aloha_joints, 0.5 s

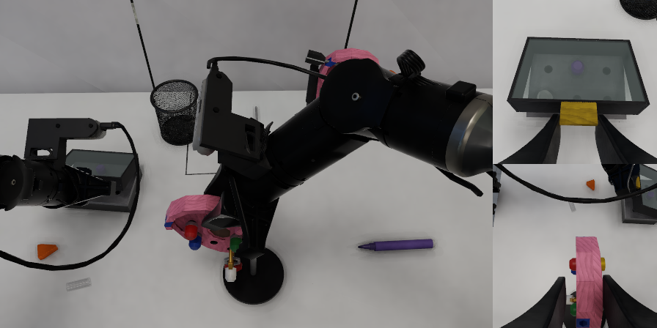R joints 40 99 -75 38 49 -70, 262 42 212, 4 63 -78, 100 -3 2, 31. L joints -4 97 -46 2 9 -2, 386 269 85, 55 -5 -84, -9 -100 0, 30. Camera 2 0 623, 62 0 -78, -1 -100 -1
[-0.070, 1.692, -0.797, 0.039, 0.159, -0.043, 0.30, 0.696, 1.732, -1.310, 0.669, 0.864, -1.217, 0.31]

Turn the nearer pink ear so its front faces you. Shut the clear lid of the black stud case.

[-0.069, 1.735, -0.746, 0.073, 0.087, -0.075, 0.28, 0.683, 1.742, -1.315, 0.717, 0.922, -1.302, 0.31]
